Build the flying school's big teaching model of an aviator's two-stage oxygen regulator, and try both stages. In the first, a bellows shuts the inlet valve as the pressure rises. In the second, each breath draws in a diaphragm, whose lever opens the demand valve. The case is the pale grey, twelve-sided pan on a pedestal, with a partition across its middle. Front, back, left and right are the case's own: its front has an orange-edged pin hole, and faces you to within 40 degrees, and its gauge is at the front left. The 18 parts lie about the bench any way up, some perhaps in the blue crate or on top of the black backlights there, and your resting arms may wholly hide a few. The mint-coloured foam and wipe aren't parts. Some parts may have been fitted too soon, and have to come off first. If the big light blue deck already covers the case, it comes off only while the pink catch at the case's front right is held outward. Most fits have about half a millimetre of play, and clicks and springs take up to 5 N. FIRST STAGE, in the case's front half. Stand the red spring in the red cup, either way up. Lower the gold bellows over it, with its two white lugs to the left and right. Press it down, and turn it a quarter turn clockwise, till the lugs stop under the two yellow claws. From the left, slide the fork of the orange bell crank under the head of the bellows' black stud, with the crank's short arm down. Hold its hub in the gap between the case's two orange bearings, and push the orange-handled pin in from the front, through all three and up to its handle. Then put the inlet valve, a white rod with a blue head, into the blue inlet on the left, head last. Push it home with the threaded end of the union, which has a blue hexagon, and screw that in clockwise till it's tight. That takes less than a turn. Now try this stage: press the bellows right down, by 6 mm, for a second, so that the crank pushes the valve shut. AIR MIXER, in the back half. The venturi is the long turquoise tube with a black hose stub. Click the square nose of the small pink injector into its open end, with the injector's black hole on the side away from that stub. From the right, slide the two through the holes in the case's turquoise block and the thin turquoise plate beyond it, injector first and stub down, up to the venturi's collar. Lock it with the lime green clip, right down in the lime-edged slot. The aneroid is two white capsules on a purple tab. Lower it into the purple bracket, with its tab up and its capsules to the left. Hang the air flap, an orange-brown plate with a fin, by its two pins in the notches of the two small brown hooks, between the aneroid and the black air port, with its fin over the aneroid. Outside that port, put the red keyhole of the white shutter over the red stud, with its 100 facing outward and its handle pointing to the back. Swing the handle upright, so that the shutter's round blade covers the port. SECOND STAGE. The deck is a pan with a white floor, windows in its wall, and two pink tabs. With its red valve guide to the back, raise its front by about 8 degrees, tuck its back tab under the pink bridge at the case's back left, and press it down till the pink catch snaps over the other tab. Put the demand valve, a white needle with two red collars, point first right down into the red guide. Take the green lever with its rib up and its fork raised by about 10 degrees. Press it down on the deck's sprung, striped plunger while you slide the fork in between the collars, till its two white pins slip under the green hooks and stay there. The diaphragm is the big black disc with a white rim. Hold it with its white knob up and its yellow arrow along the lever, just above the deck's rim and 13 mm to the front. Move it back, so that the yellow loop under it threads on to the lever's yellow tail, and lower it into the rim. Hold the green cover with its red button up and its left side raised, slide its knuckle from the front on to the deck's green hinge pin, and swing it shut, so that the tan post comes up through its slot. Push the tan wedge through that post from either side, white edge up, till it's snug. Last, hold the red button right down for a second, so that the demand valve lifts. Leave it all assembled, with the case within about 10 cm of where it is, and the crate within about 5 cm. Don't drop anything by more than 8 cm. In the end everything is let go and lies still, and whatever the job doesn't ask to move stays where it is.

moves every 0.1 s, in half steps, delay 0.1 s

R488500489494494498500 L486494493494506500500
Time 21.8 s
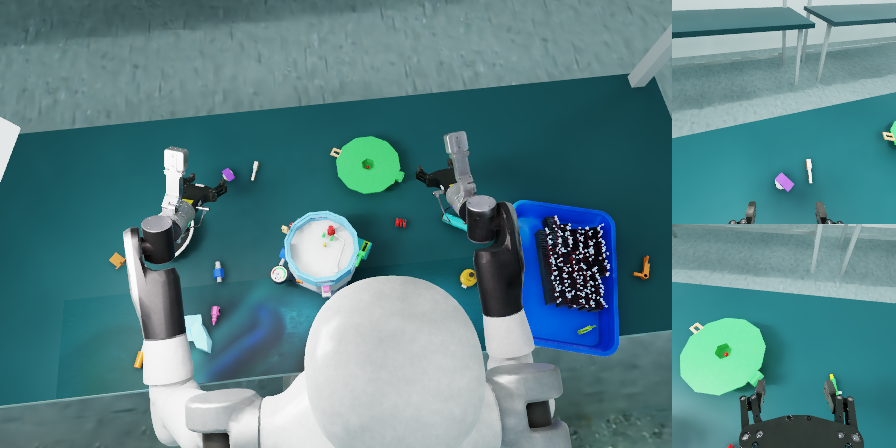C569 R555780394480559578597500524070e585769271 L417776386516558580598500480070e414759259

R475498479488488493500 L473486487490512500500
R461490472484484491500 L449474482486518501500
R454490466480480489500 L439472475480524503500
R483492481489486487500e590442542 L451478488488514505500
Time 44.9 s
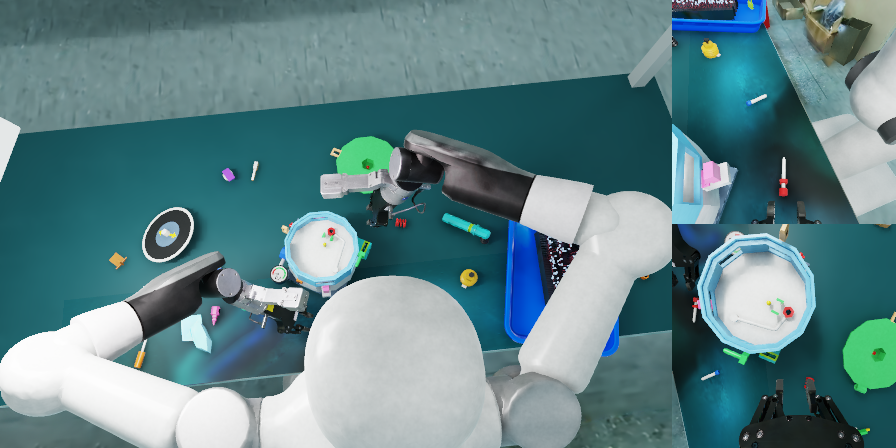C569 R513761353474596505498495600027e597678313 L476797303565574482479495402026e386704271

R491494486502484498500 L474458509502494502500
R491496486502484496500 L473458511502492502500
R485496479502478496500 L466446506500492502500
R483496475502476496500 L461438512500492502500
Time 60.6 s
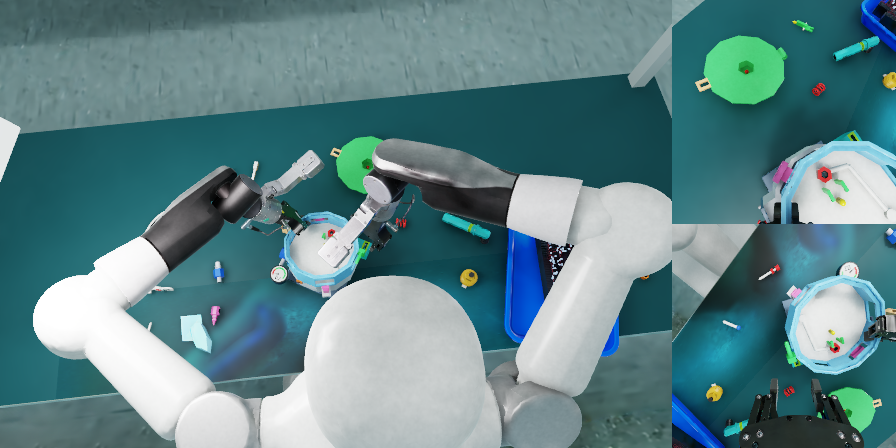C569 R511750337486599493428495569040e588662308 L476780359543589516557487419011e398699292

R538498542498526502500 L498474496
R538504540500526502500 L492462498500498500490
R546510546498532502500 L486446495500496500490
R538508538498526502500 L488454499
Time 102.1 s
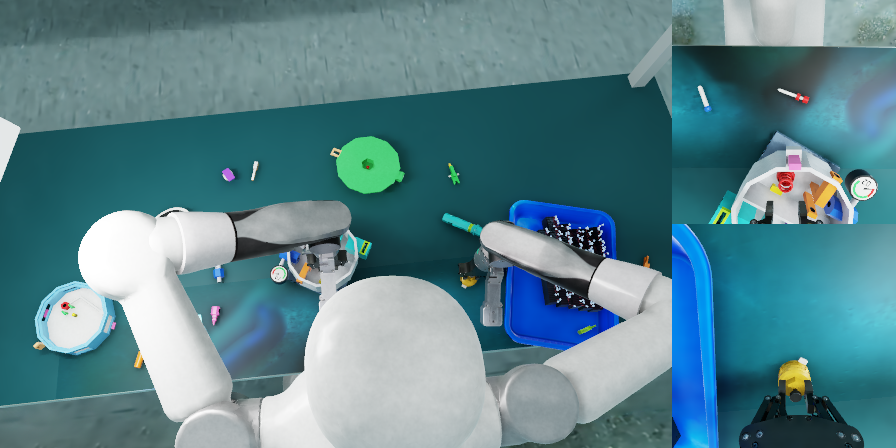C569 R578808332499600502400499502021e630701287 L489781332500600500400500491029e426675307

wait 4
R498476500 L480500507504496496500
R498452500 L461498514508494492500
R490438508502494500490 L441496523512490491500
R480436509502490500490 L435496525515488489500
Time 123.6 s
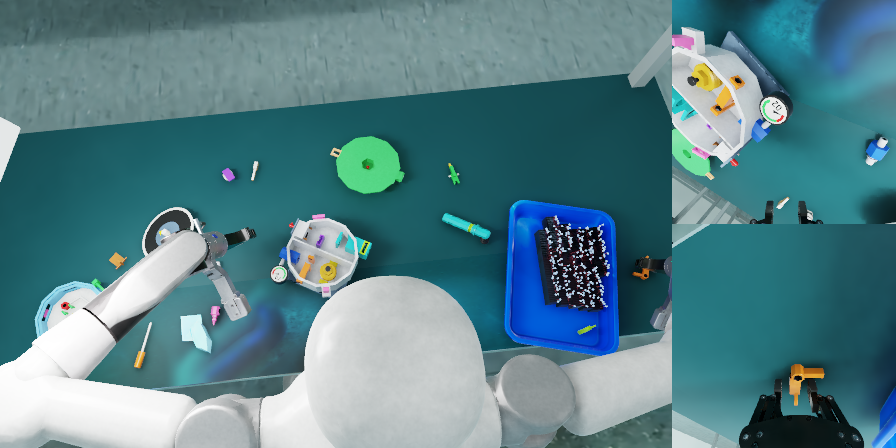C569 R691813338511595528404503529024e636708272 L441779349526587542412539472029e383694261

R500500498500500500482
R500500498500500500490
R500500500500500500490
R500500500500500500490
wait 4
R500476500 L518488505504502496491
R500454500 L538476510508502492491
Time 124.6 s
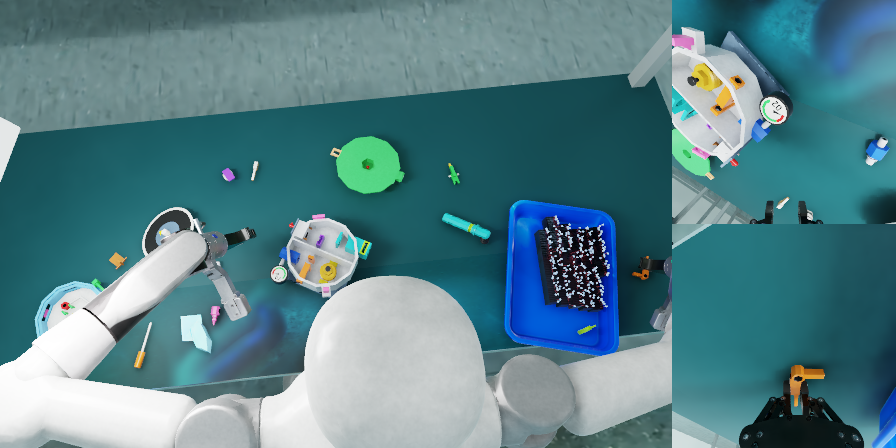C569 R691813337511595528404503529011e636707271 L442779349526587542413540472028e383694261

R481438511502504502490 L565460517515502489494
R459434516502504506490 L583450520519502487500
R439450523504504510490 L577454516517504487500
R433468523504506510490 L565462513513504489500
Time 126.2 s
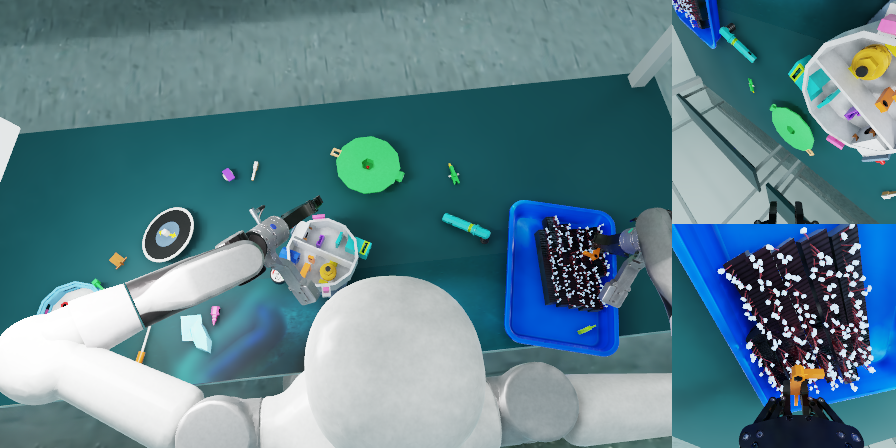C569 R651794345497597522409489540011e639703258 L484753361546560565425566493021e389693277

R429482519500502510490 L551480520510502492500
R453486516500502506490 L533488512506502494500
R453486514500502504490 L519504513
R437484517500504508490 L517512521
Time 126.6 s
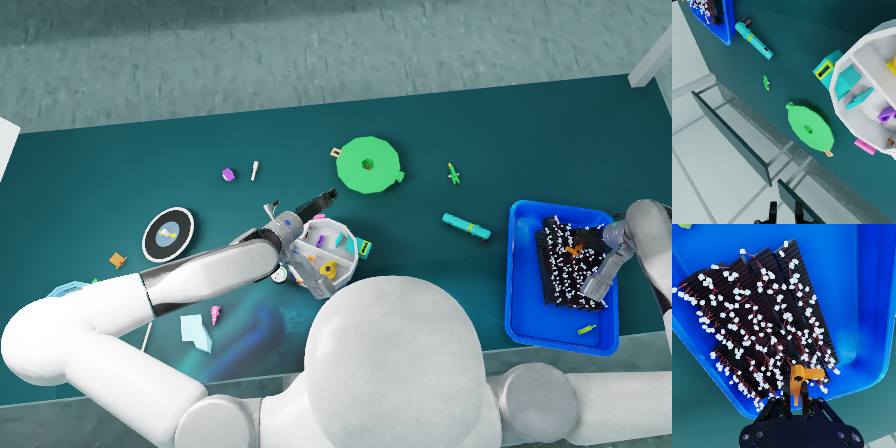C569 R640792347493598521411485543011e639703259 L491750364549555568428569497021e392693283

R427482521500502510490 L519516523e517516527
R455488514 L513510515e509516514
R453486514500502504490 L504506504
R437484515498504508490
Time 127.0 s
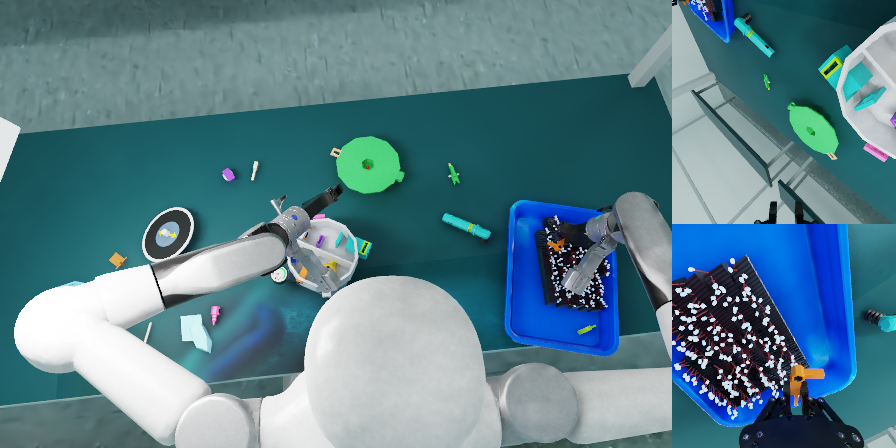C569 R629790349489597520413481545011e638703261 L494753367549554568428569497021e395695287

R425480521500502510490
R453488514
R453488512500500504490
R439484513498504508490
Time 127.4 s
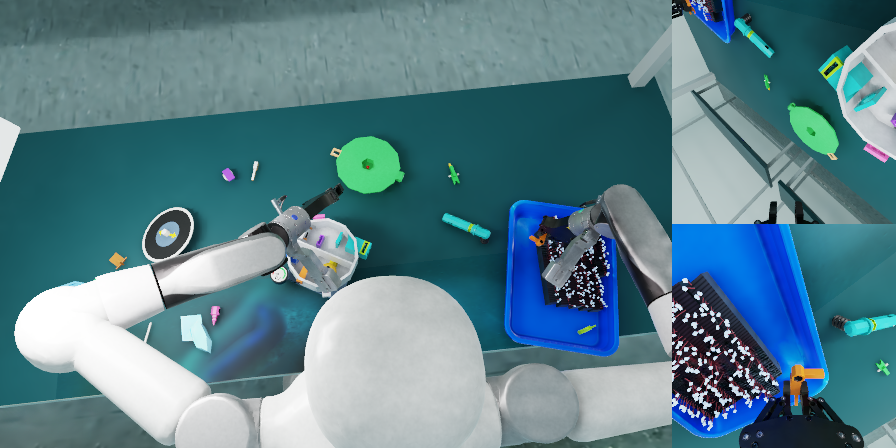C569 R618787351484597519415477548011e638703264 L494753367550554568428569497021e395695287

R425480519500504510490
R453486514
R453488512500500504490
R439484515498504508490
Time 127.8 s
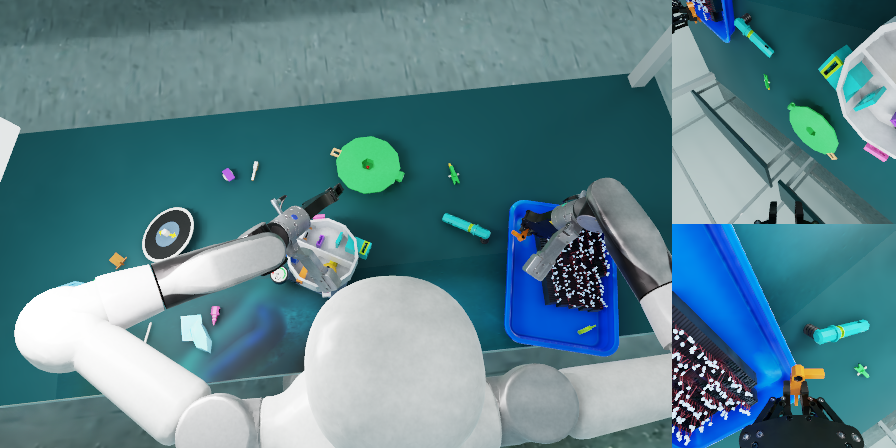C569 R607785353480596518418473550011e637702267 L494753368549554568428569497021e395695287

R425480519498502510490
R453488512e495512518
R451488512500500504490e495514516
R438496505496504508490
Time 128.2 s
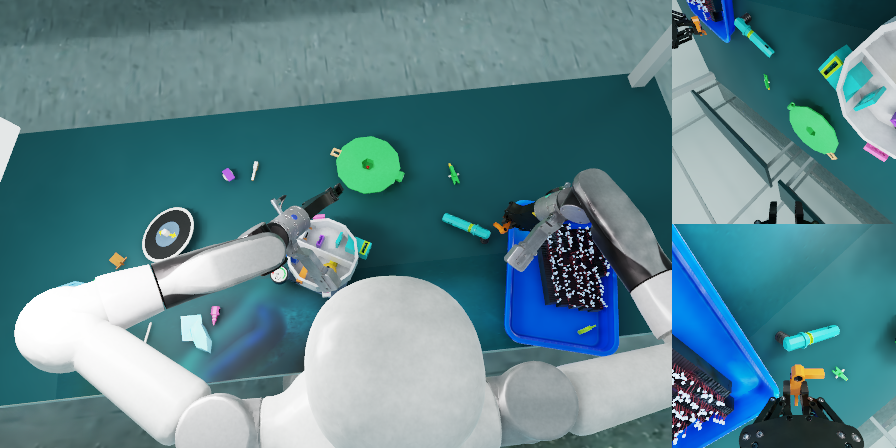C569 R595782356475595518421470553011e636703272 L494753368549554568428569497021e395695287

R423488510498504510490
R453490510
R451488510498500506490
R437484513498504508490
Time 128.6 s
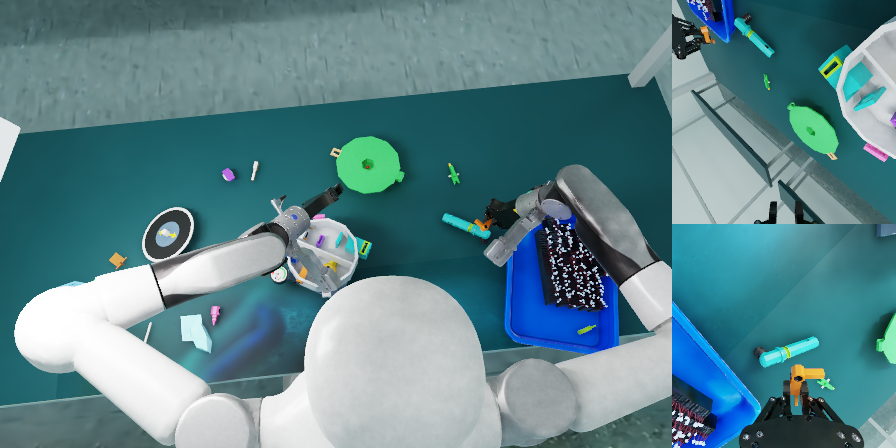C569 R583780358471594516424467557011e635704276 L494753368549554568428569497021e395695287

R427480519500504508490
R451488510
R451488510500500506490
R437484513498504508490
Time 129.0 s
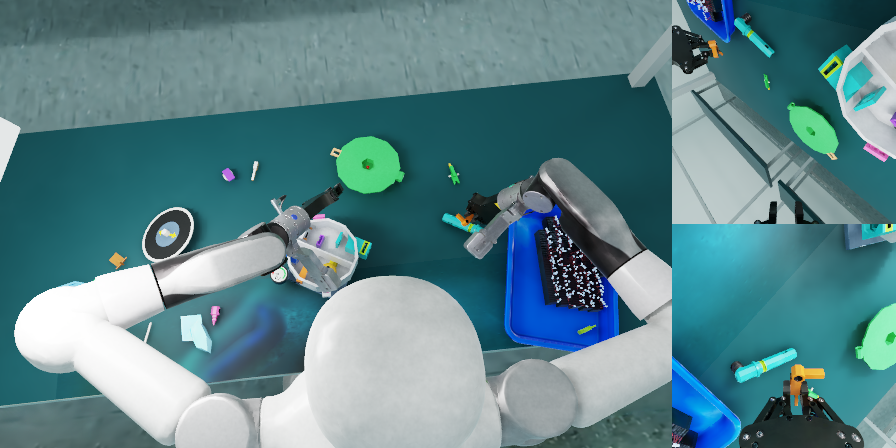C569 R572778360467593516428464559011e632704282 L494753368549554568428569497021e395695287

R425480517498504510490
R451486512500500506490
R453488512500502506490
R439484515500504508490
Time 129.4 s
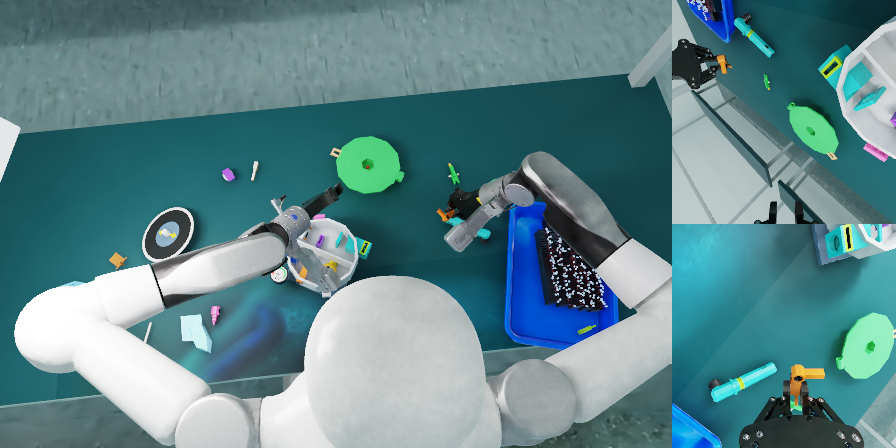C569 R561776362463592515431462562011e630705288 L494753368549554568428569497021e395695287

R425480517500502510490
R451486512500502506490
R453486512500502506490
R439484515498504508490
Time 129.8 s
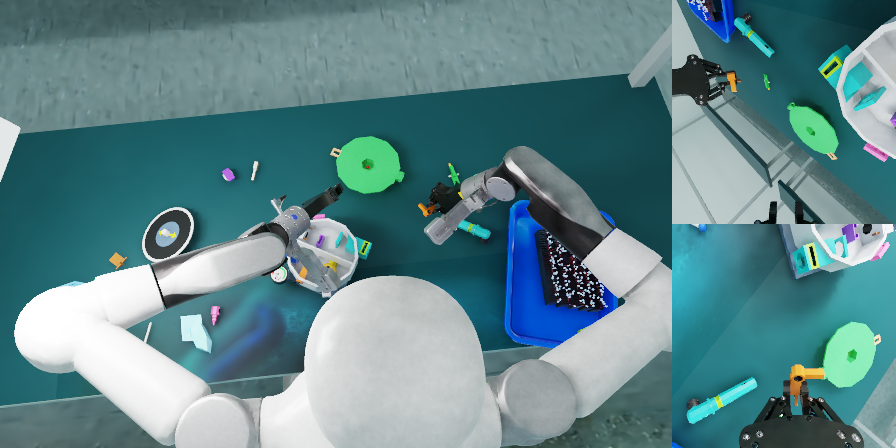C569 R550773364459590515435459564011e626705293 L494753368549554568428569497021e395695287

R425480517498504510490
R451486512500502506490
R451486512500502506490
R437484515500506508490
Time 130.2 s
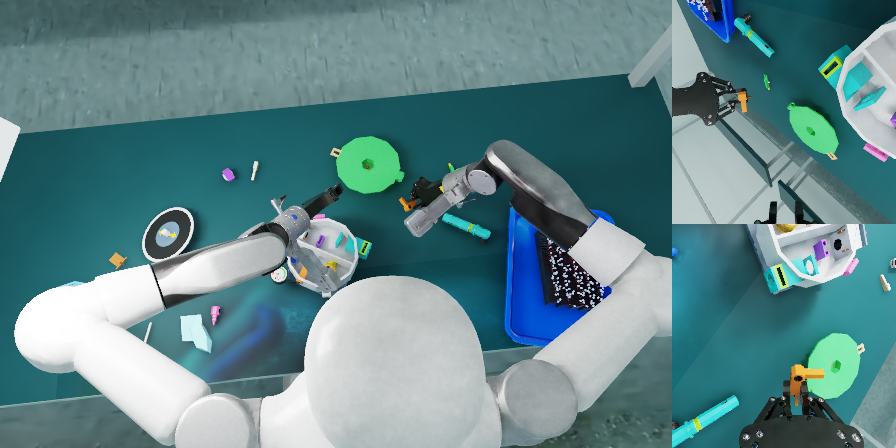C569 R538771366455588514439458567011e622705299 L494753368549554568428569497021e395695287

R425480515500504510490
R452488508500502506490
R451490510498502506490
R437486513498504508490
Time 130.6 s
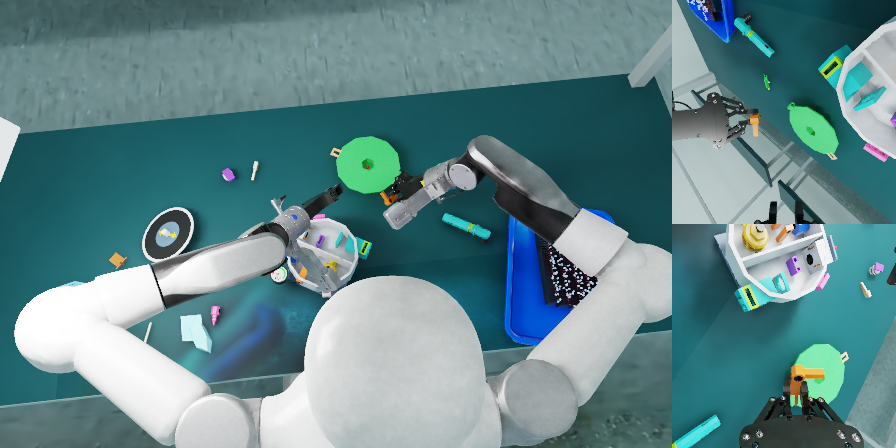C569 R527768369451586515443455569011e617706304 L494753368549554568428569497021e395695287

R441486511500502508490
R447488510498502508490
R451488510498504506490
R454488508500502506490
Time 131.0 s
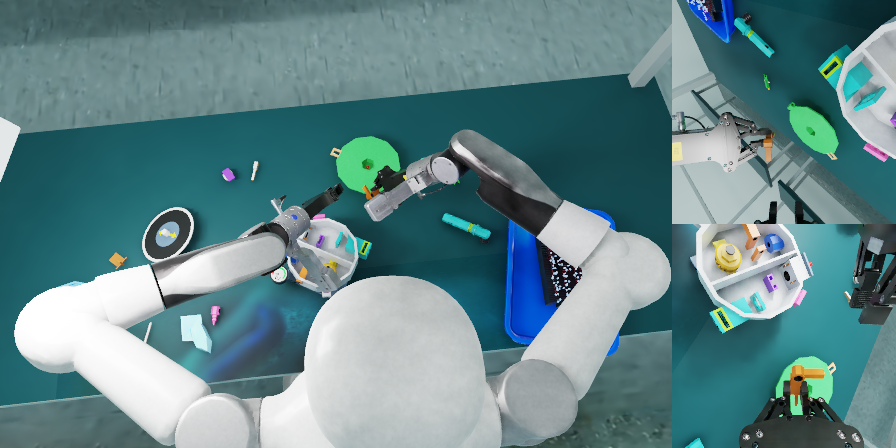C569 R516766371447584515447454571011e611707309 L494753368549554568428569497021e395695287

R472492505
R478494505500502504490
R476494507
R476494505
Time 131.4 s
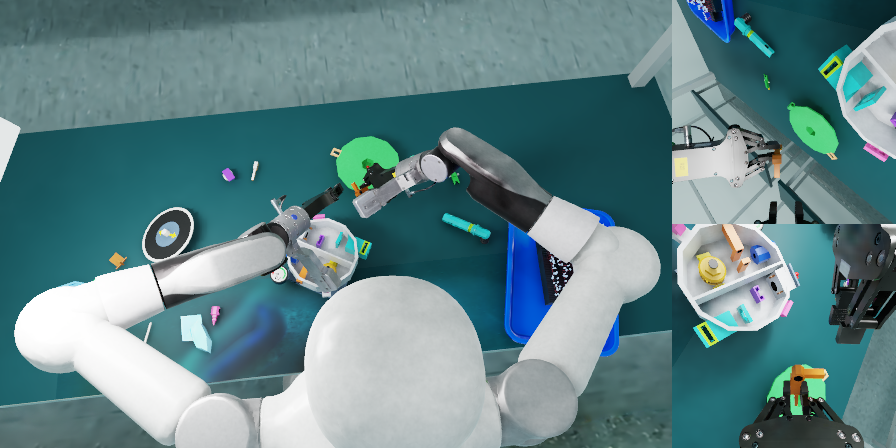C569 R510765372445582516449453572011e608707311 L494753368549554568428569497021e395695287

R480494503498500504490
R482494505
R484494505
R482494503500502502490
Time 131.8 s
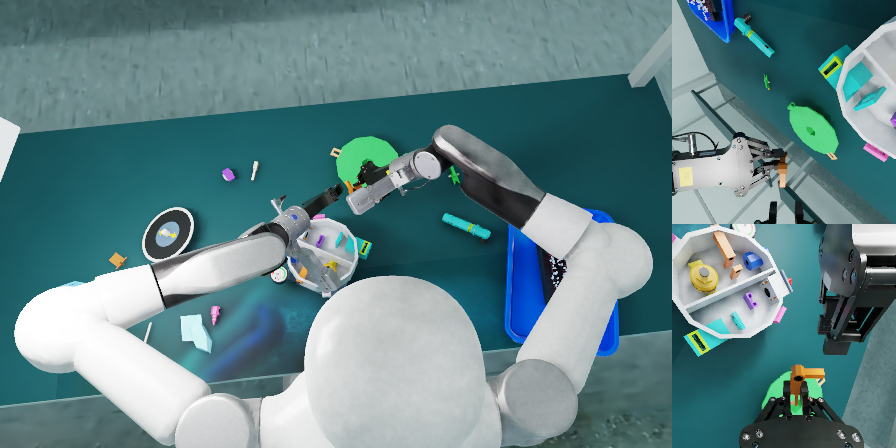C569 R507764373444582515450453573011e606707313 L494753368549554568428569497021e395695287

R482494503
R488494501
R494496502
R498496502
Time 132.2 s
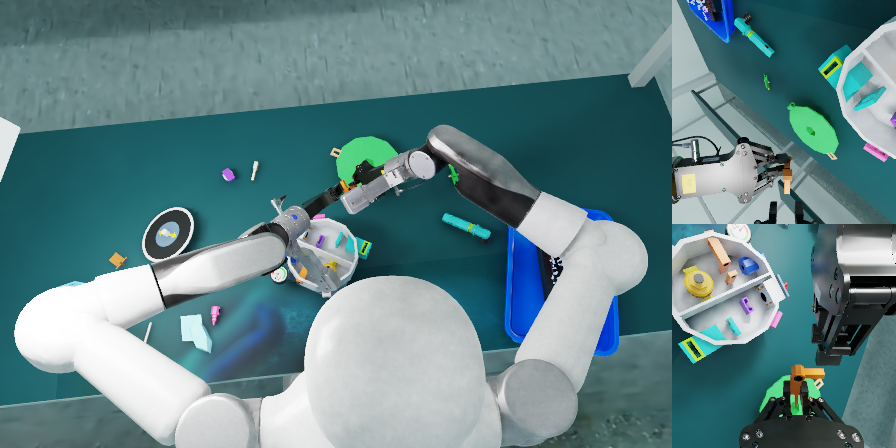C569 R505764373444581515451453573011e604707314 L494753368549554568428569497021e395695287

R498496502
R498496502
R498496502
R498498502
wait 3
L508510510
L513520519
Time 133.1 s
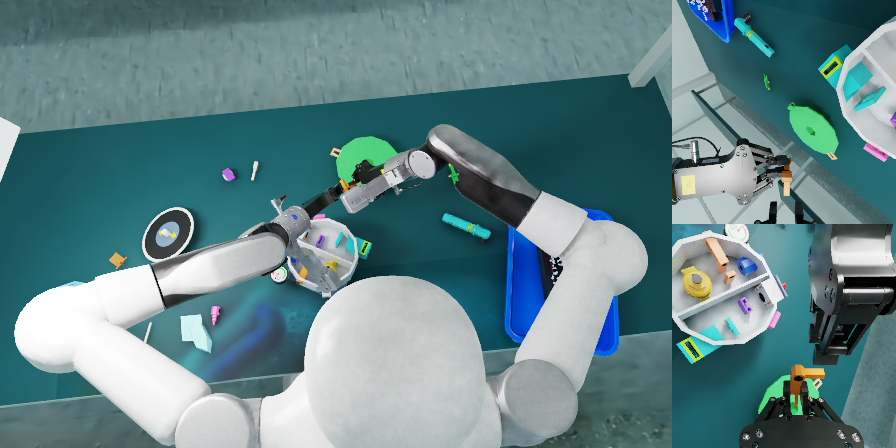C569 R504763373444581515451452573011e604707314 L494753368549554568428569497021e395696287

L513516513
L512514511
L511512513
L512512511
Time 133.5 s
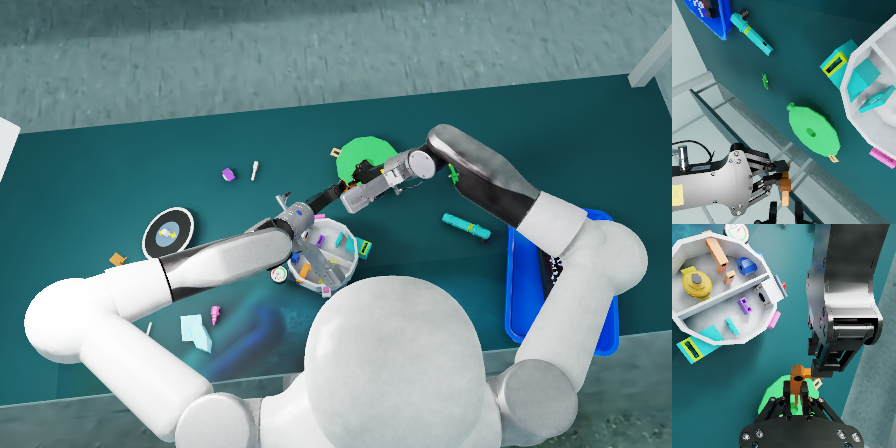C569 R504763373444581515451452573011e604707314 L496756371549554568428569497021e397697291

L508508506
L508508506
L508508508
L510510508
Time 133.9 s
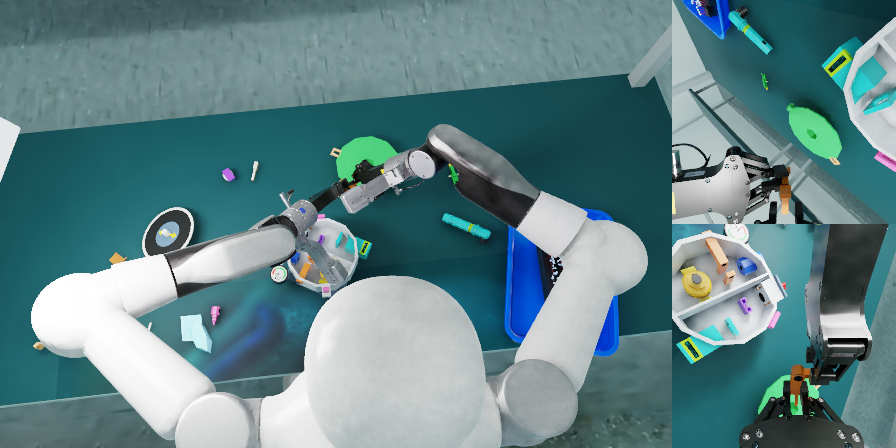C569 R504763373444581515451452573011e604707314 L497757373549554568428569497021e399697292

L510508506
L506504502500502502479
L504502500500500502479
L502500500500500500490
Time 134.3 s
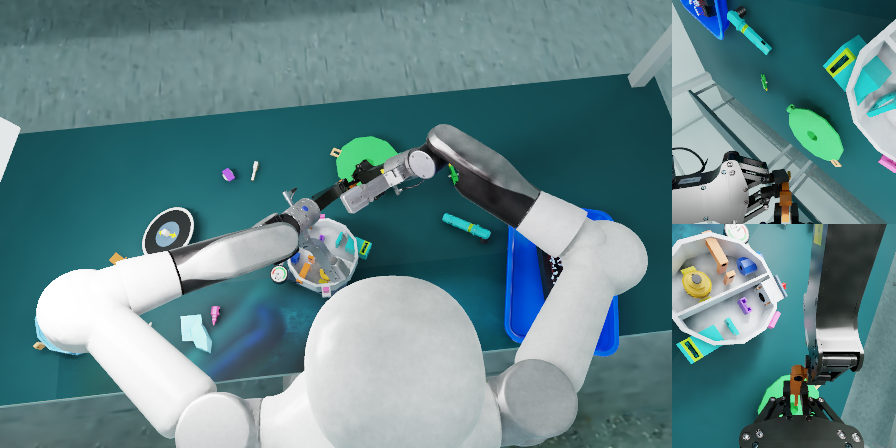C569 R504763373444581515451452573011e604707314 L499759374549555568428569497009e400698294

L500502500500500500494
L500502500500500500494
L500502500500500500494
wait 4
R500500500500500502514
R500500500500500502511
R500498500500500500509
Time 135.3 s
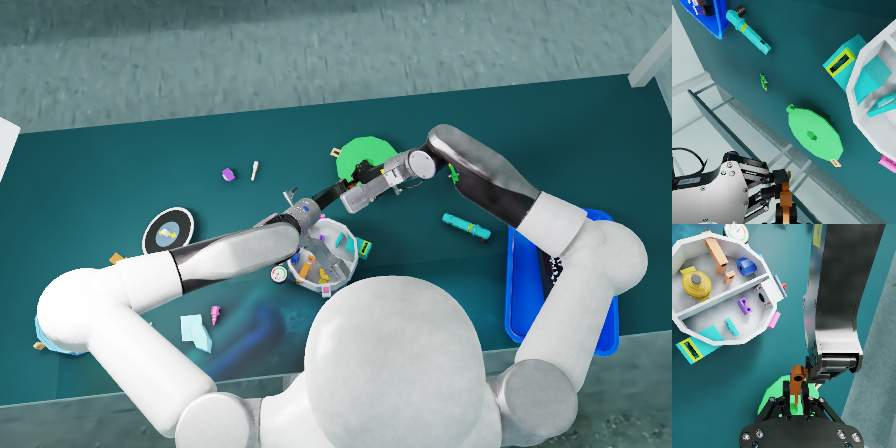C569 R504763373443581515452452573017e604707314 L499759374549555568428569497007e401698294

hold
hold
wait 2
R512482497
R524464493
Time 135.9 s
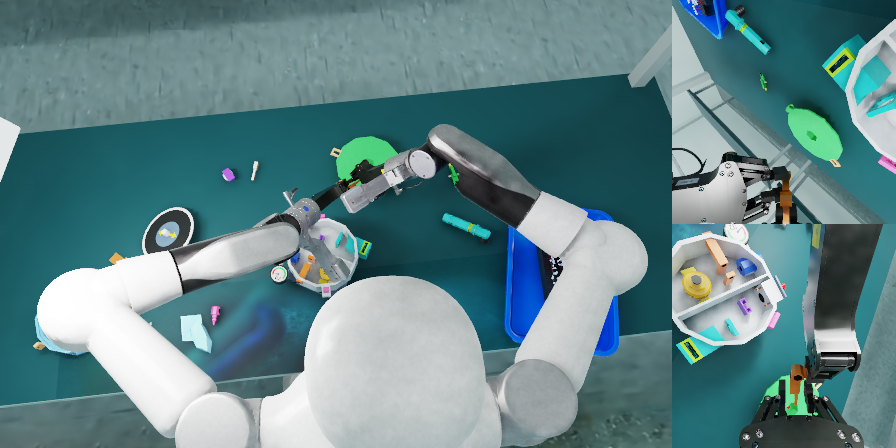C569 R505763373443581515451452573022e605707313 L499759374549555568427569497007e401698294

R532452495
R534452496
R520472499
R508490502
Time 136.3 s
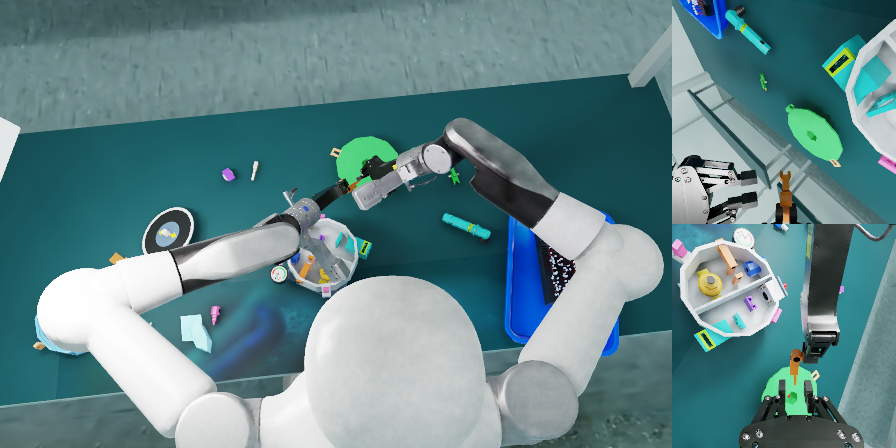C569 R510755371443581515451453573022e608704311 L499759374549555568427569497007e401698294

hold
hold
R502476496502502510500 L500486494494500496494
R504454490501504518500 L500472490486500491494
R509430486503506526500 L498452490481500485494
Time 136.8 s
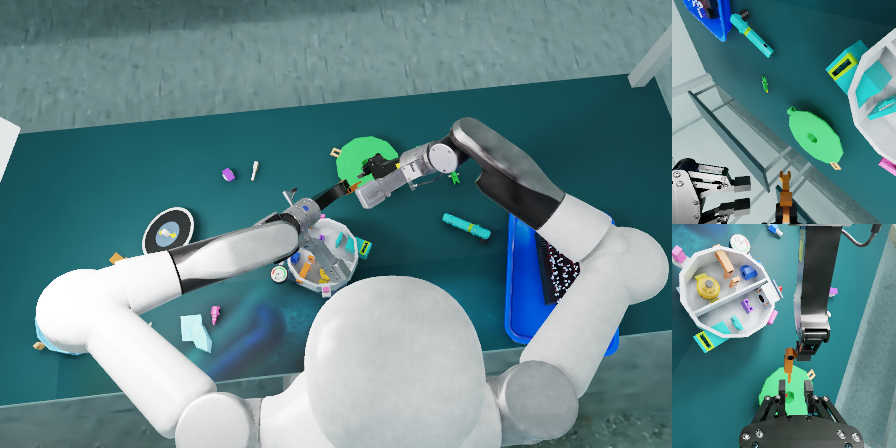C569 R510751371440578516454450573022e611704309 L499758373550556566429570494007e400697294

R509414482505506532500 L499440488477500481494
R517426475506508534500 L494442490475498479494
R522446467504508536500 L495450488473498479494
R526472457502508536500 L495464486473498479494
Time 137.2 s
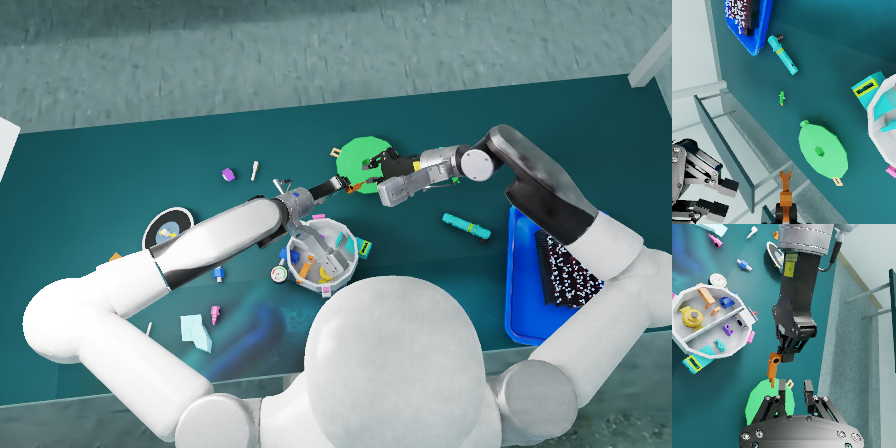C569 R512734366424561522471438573022e621705299 L500748369559560554440577480007e397695290

R528488453504510534500 L497474488475498479494
R528506451502508534500 L495488486473498479494
R526516451502508536500 L495496484471498479494
R524532459500508534500 L495500486471498479494
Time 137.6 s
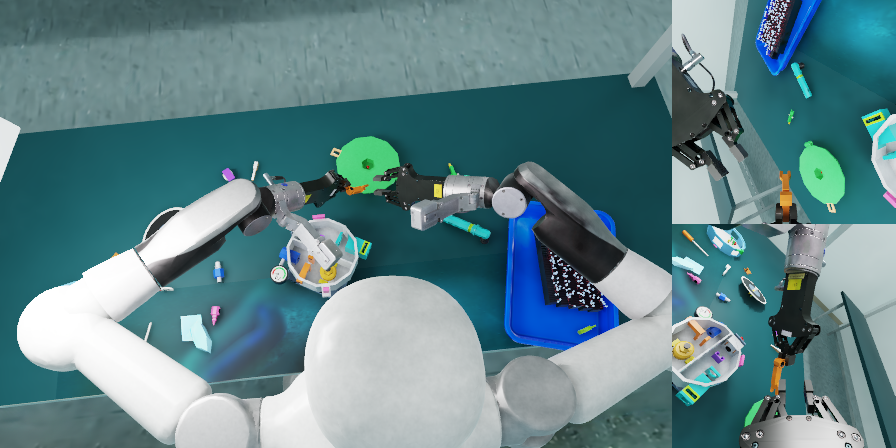C569 R516730357411536529494430571022e631708284 L500743365569560542453580463007e395696287

R522542463498508534500 L497500486471498479494
R513548473499508532500 L497502486473498481494e494524494
R507552478499506526500 L497502486477498483494e494524494
R503542486497504520500 L496502490483500485494
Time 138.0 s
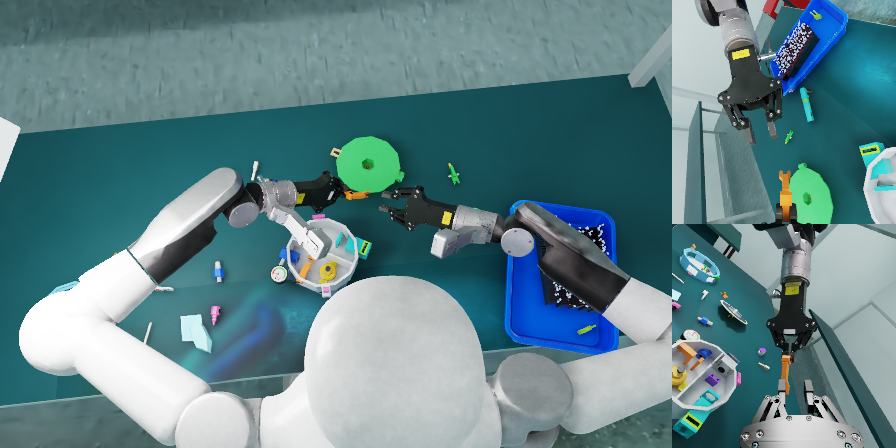C569 R519735351407512534516429568022e635709274 L500743362577556531465577447007e394699286

R494528498498502510500 L496502494486500489494
R484516503 L496502494486498491494
R482508505498500502500 L496500494488500493494
R486508505 L496500496492500494494
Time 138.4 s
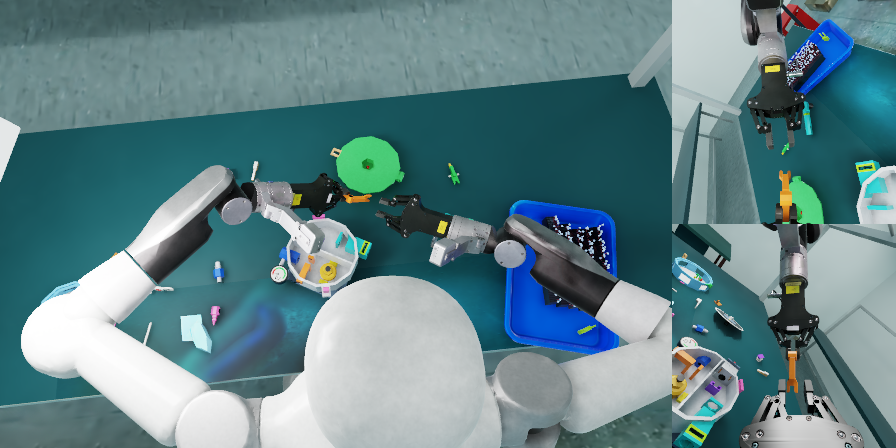C569 R517740350407506535521430568022e634712275 L500743360581553525471574439007e393701285

R488508505500502502500 L498500496492498494494
R488508503e494520508 L498500496492498494494
R492508502e496516504 L498500496488500491494
R498506500 L496500492484500489494
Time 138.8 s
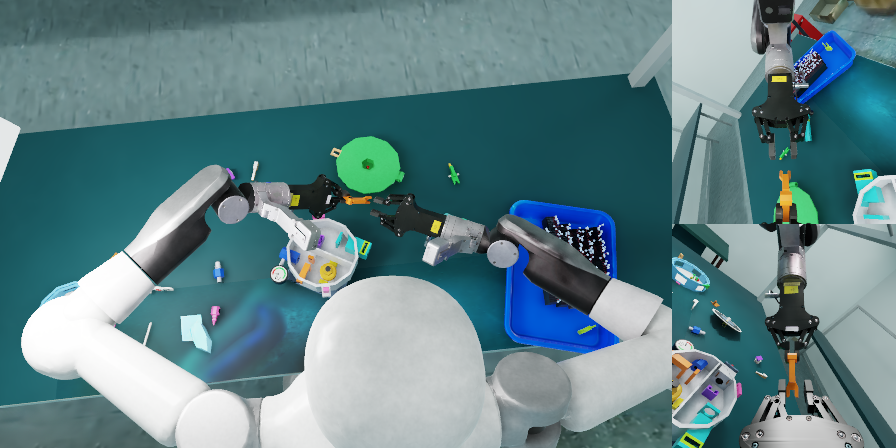C569 R514740351407505536523430568022e633714277 L500743358584550522475571435007e393701285

R500506502 L498502496492500494494
R502504502
hold
hold
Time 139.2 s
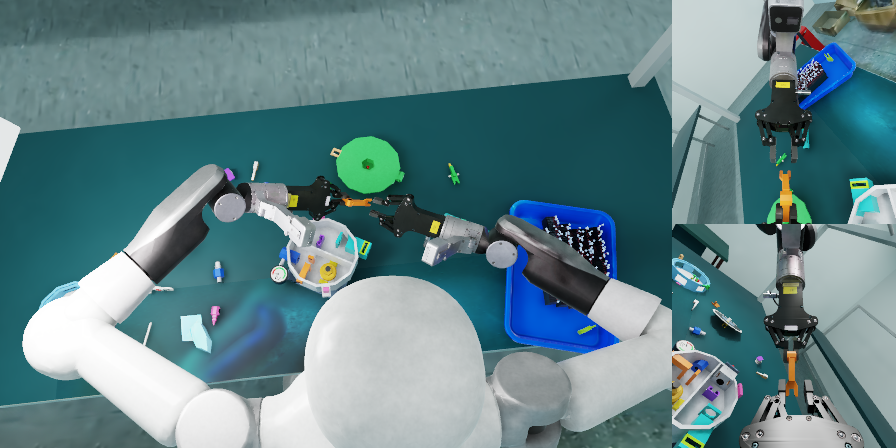C569 R514741351407505536523431568022e633715278 L500743357586548519477569431007e393702285

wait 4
R486500503
R476500505
R480498503
R484496505502500502500
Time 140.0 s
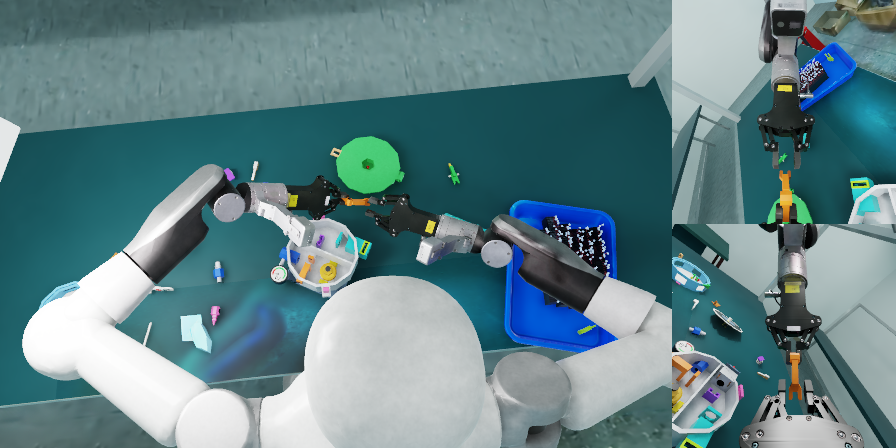C569 R512741351407505536523431569022e632716279 L500743358586548519477569431007e393702285

R484498507
R484498505
R490498504
R492498506
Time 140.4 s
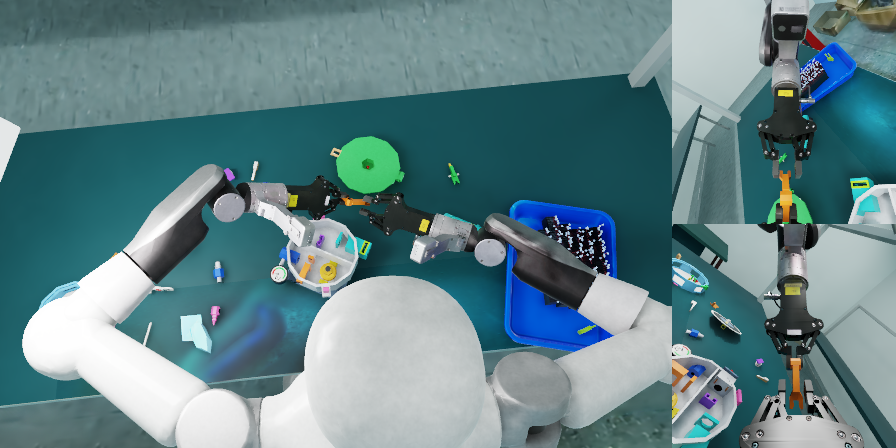C569 R509741352407504536523431568022e631718281 L500743358586548519477569431007e393702285

R488498507
R486498507
R490496504
R496496504500502500478
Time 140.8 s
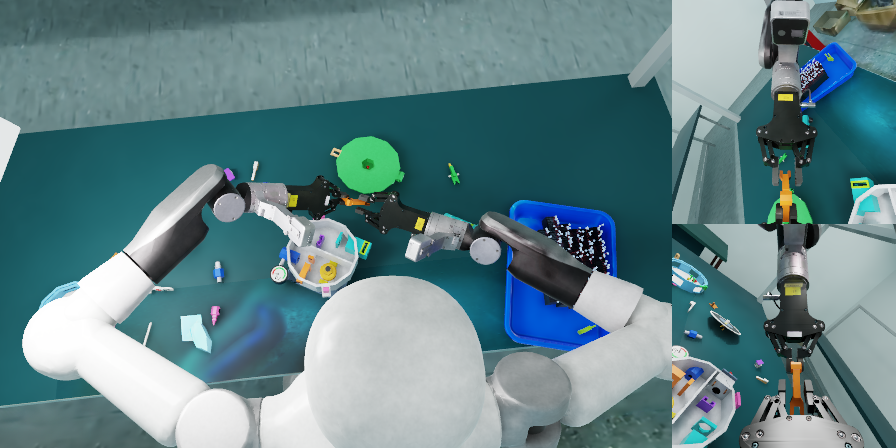C569 R507742353407504536523431568022e630719283 L500743358586548519477569431007e393702285

R498496502500502500478
R496496498502500502489
R496496498502498502492
R498498498500498500492
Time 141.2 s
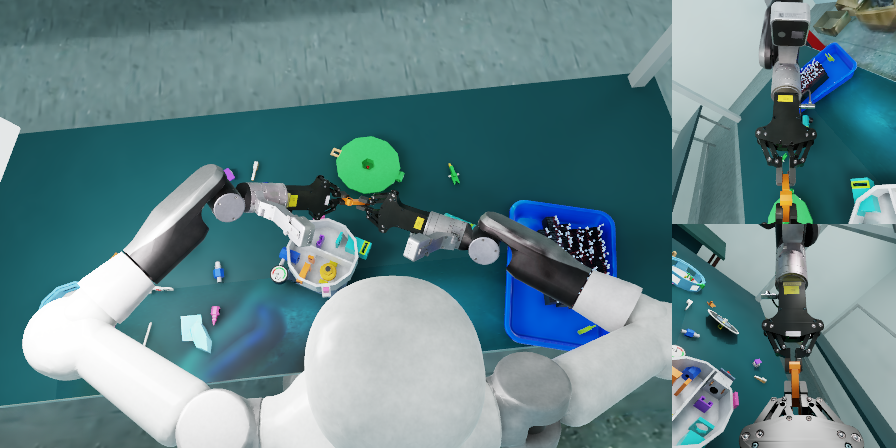C569 R507741354407504537524430568008e630719283 L500743358586548519477569431007e393702285

R498498498500500500493
hold
hold
hold
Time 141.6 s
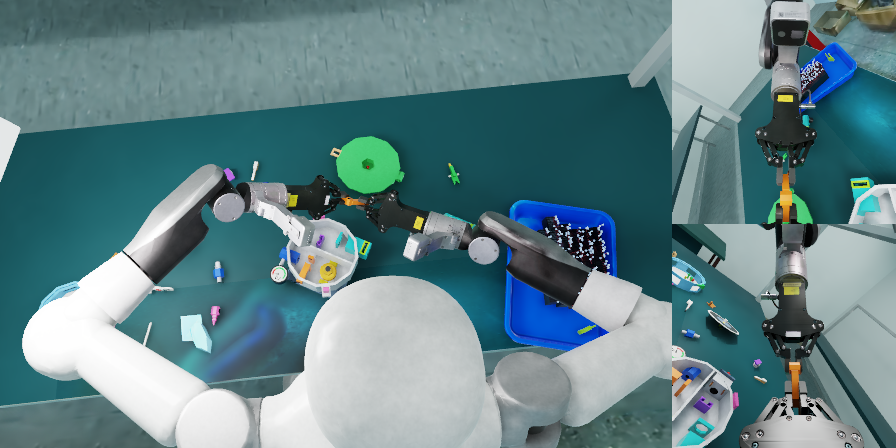C569 R507741354407504537524430568008e630719283 L500743358586548519477569431007e393702285

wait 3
L500500500500500500514
L500500500500500500511
L500500500500500500508
R504504506
R504504506
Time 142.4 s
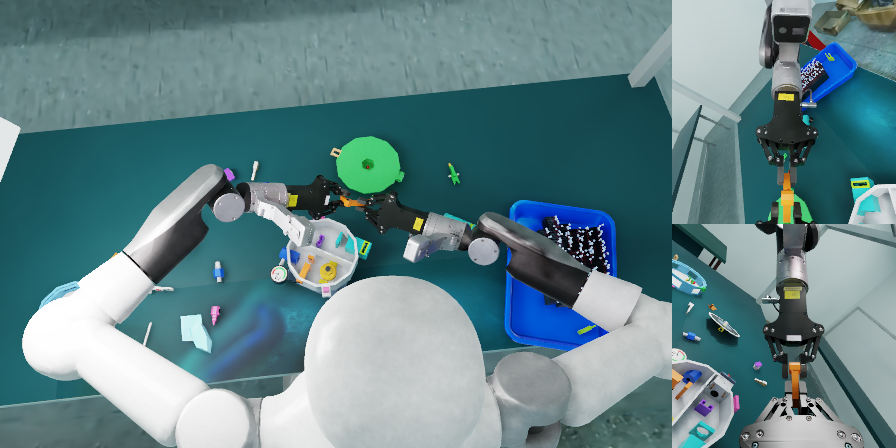C569 R506741353407503536524430568008e630719283 L500743358586548519477569431017e393702285

R502504504
L484492495
L472484493
L470480495
